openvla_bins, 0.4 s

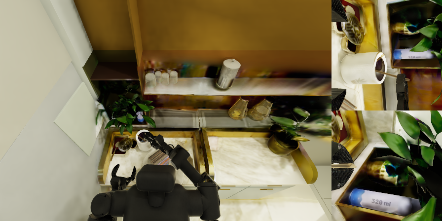R -162 184 1151, -76 -40 51, 63 -65 42, 6. L -273 385 1052, 13 -59 80, 99 13 -7, 105. Camera 1255, 0 -63 -77

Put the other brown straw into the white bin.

120 138 151 121 138 120 0 128 128 128 128 128 128 255
